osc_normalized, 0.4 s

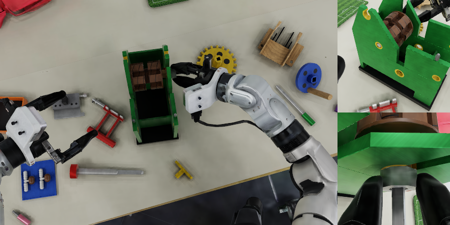R 407 -59 122, 61 69 -39, 60 -8 79, 24. L 341 151 229, 39 -86 -32, -91 -41 0, 81. Camera 149 32 835, 24 -7 -97, -27 -96 0

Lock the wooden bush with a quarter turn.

[0.004, 0.000, 0.001, 0.015, 0.085, 0.001, 1.00, 0.000, 0.000, 0.000, 0.000, 0.000, 0.000, -1.00]
